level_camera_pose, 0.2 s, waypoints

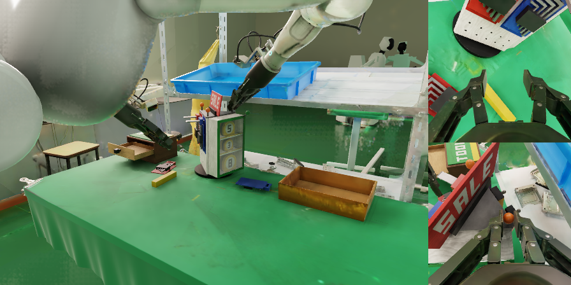R 67 174 1055, -44 65 61, 78 -6 63, 16. L -162 304 1010, 81 54 -21, 18 -57 -80, 55. Camera 422, 0 28 96, 100 0 0
R517544514456565561578494563016 L460576503581554479518443420055

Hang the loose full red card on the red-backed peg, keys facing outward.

R517543514457566562578493562015 L458577505573563475525441423055
